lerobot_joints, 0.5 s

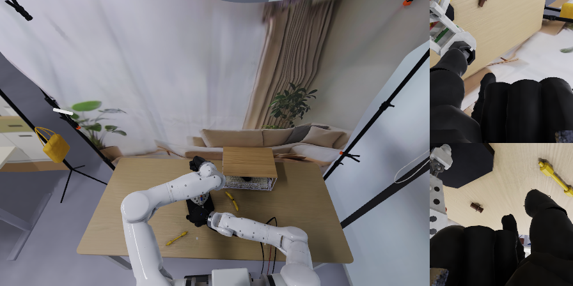R joints -46 -65 10 -99 -50 7 15, 375 145 132, -16 44 -88, -75 -63 -18, 29, tips -1 -126 207, 10 -159 200, -20 -127 106, -7 -125 94, 13 -116 90. L joints -15 -67 12 -93 41 42 -79, 553 122 367, 1 24 -97, 95 31 9, 35, tips -20 131 208, -2 172 203, -19 130 105, -5 128 94, 12 123 87. Camera -52 61 1270, 67 -4 -74, -5 -100 1
{"right_j1.pos": -45.9, "right_j2.pos": -65.0, "right_j3.pos": 9.6, "right_j4.pos": -99.1, "right_j5.pos": -50.4, "right_j6.pos": 6.7, "right_j7.pos": 15.1, "right_grip.pos": 29, "right_thumb_x.pos": -0.7, "right_thumb_y.pos": -126.3, "right_thumb_z.pos": 207.4, "right_index_x.pos": 10.0, "right_index_y.pos": -158.7, "right_index_z.pos": 199.8, "right_middle_x.pos": -20.2, "right_middle_y.pos": -127.4, "right_middle_z.pos": 106.3, "right_ring_x.pos": -6.6, "right_ring_y.pos": -125.1, "right_ring_z.pos": 94.3, "right_little_x.pos": 13.5, "right_little_y.pos": -116.0, "right_little_z.pos": 89.7, "left_j1.pos": -14.6, "left_j2.pos": -66.6, "left_j3.pos": 11.7, "left_j4.pos": -92.5, "left_j5.pos": 40.7, "left_j6.pos": 41.6, "left_j7.pos": -78.7, "left_grip.pos": 38, "left_thumb_x.pos": -20.5, "left_thumb_y.pos": 130.8, "left_thumb_z.pos": 207.7, "left_index_x.pos": -1.9, "left_index_y.pos": 171.8, "left_index_z.pos": 203.3, "left_middle_x.pos": -19.2, "left_middle_y.pos": 129.8, "left_middle_z.pos": 105.3, "left_ring_x.pos": -4.6, "left_ring_y.pos": 128.4, "left_ring_z.pos": 93.9, "left_little_x.pos": 12.0, "left_little_y.pos": 122.6, "left_little_z.pos": 87.5}

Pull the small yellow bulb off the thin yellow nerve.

{"right_j1.pos": -49.3, "right_j2.pos": -74.1, "right_j3.pos": 8.3, "right_j4.pos": -92.4, "right_j5.pos": -50.2, "right_j6.pos": 14.5, "right_j7.pos": 19.2, "right_grip.pos": 33, "right_thumb_x.pos": -0.4, "right_thumb_y.pos": -126.7, "right_thumb_z.pos": 207.3, "right_index_x.pos": 10.1, "right_index_y.pos": -158.3, "right_index_z.pos": 199.5, "right_middle_x.pos": -20.2, "right_middle_y.pos": -127.4, "right_middle_z.pos": 106.3, "right_ring_x.pos": -6.6, "right_ring_y.pos": -125.1, "right_ring_z.pos": 94.3, "right_little_x.pos": 13.5, "right_little_y.pos": -116.0, "right_little_z.pos": 89.7, "left_j1.pos": -14.6, "left_j2.pos": -66.6, "left_j3.pos": 11.7, "left_j4.pos": -92.5, "left_j5.pos": 40.7, "left_j6.pos": 41.6, "left_j7.pos": -78.7, "left_grip.pos": 41, "left_thumb_x.pos": -20.2, "left_thumb_y.pos": 130.9, "left_thumb_z.pos": 207.7, "left_index_x.pos": -1.8, "left_index_y.pos": 171.5, "left_index_z.pos": 203.2, "left_middle_x.pos": -19.2, "left_middle_y.pos": 129.8, "left_middle_z.pos": 105.3, "left_ring_x.pos": -4.6, "left_ring_y.pos": 128.4, "left_ring_z.pos": 93.9, "left_little_x.pos": 12.0, "left_little_y.pos": 122.6, "left_little_z.pos": 87.5}
